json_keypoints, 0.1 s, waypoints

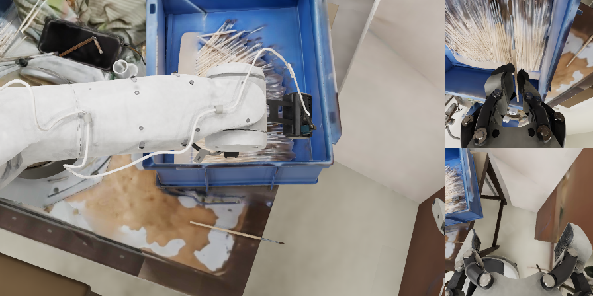R 455 -249 290, 79 11 -60, 14 -99 1, 120. L 502 119 147, 23 8 -97, -91 -33 -25, 3. Camera 179 22 1008, 32 11 -94, 33 -95 0
{"right": {"points": [360.4, -261.6, 362.5, 445.6, -179.4, 289.7, 465.4, -318.2, 291.1]}, "left": {"points": [474.1, 109.4, 263.2, 491.8, 115.3, 144.1, 512.7, 122.9, 149.8]}}

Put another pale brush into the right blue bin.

{"left": {"points": [506.1, 115.4, 219.8, 524.6, 122.4, 101.0, 542.8, 129.2, 105.9]}}
